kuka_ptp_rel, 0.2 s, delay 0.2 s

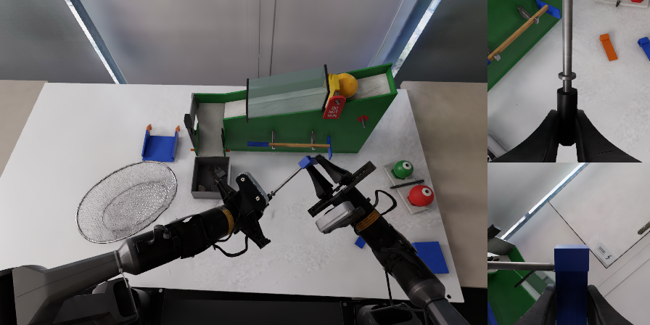R joints 16 62 -24 -37 -50 -18, 282 -120 335, 74 66 15, 35 -56 75, 23. L joints -63 74 -54 22 27 -24, 222 -10 244, 52 -54 -66, -78 -62 -10, 14. Camera 3 0 875, 46 5 -89, 6 -100 -2

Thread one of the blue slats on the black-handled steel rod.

R: PTP_REL {A1 -2.82, A2 -0.33, A3 -1.15, A4 -2.81, A5 -1.11, A6 2.88}
R: GRIP(12.0)
L: PTP_REL {A1 -0.02, A2 0.02, A3 0.20, A4 0.22, A5 -0.12, A6 -0.17}
L: GRIP(0.0)
